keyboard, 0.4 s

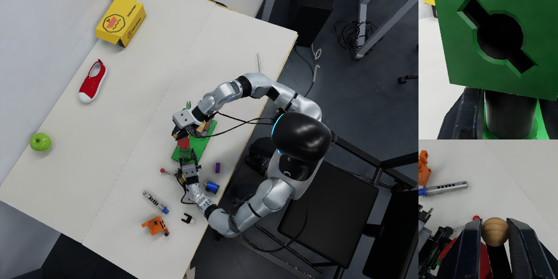R -109 905 235, -69 53 -49, -58 0 82, 17. L -88 1076 219, -21 2 98, 98 -1 21, 34. Camera 1159, 0 97 24, 100 0 0

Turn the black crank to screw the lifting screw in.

R> a6 f1 w10 x17 L> x34
